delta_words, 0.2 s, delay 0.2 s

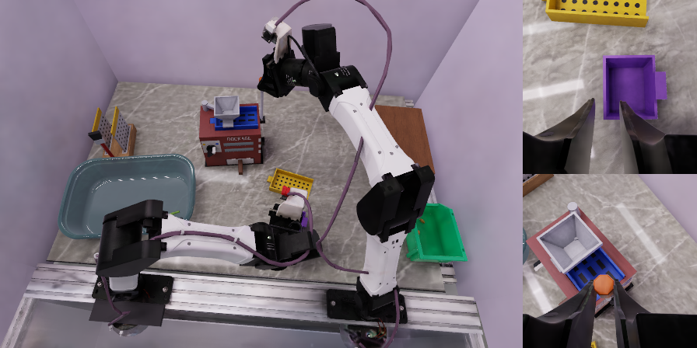R 8 539 574, -75 39 54, 59 1 81, 16. L 72 770 290, 22 54 81, 97 -1 -26, 21. Camera 849, 1 87 50, 100 -1 0

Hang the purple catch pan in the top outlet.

R left 1 down 4 away 5 tipaway 1 close 16 L right 5 down 17 away 19 tipaway 0 open 1
